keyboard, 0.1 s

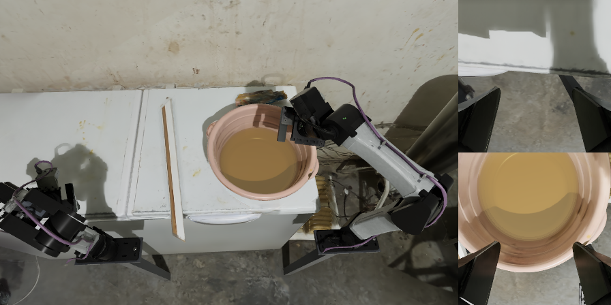R 210 731 456, -11 82 57, 99 16 -4, 87. L -572 955 300, -6 87 49, 99 -1 14, 86. Camera 1338, 1 88 48, 100 -1 0

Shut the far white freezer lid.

esc
